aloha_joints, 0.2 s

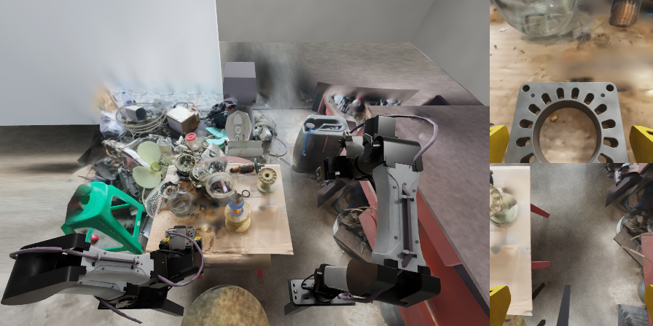R joints -13 77 97 -83 -5 -11, 277 -360 300, 46 -1 -89, -1 -100 1, 93. L joints -75 75 14 -11 -51 -68, 173 172 17, 81 2 -59, 3 -100 0, 86. Camera -113 -47 829, 63 -2 -78, -1 -100 1
[-1.306, 1.317, 0.246, -0.198, -0.890, -1.187, 0.92, -0.229, 1.343, 1.688, -1.446, -0.087, -0.198, 0.99]

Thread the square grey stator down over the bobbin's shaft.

[-1.300, 1.317, 0.245, -0.190, -0.888, -1.177, 0.48, -0.229, 1.343, 1.688, -1.446, -0.087, -0.198, 1.00]
